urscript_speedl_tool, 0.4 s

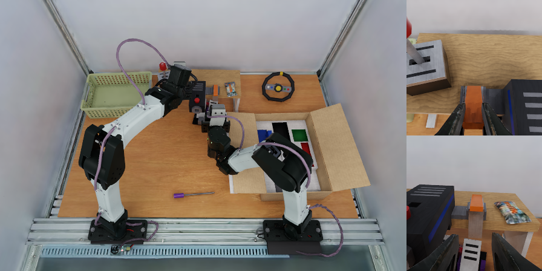R 43 779 573, 2 -2 100, 100 -2 -2, 30. L -93 747 657, 1 59 80, 100 0 -2, 16. Camera 961, 0 86 50, 100 0 0

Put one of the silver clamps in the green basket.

speedl(in_tool([0.005, 0.000, 0.000, 0.00, 0.01, 0.01]), a=5) # right
rq_move(173) # right
speedl(in_tool([0.000, -0.003, 0.003, 0.00, 0.00, 0.00]), a=5) # left
rq_move(255) # left
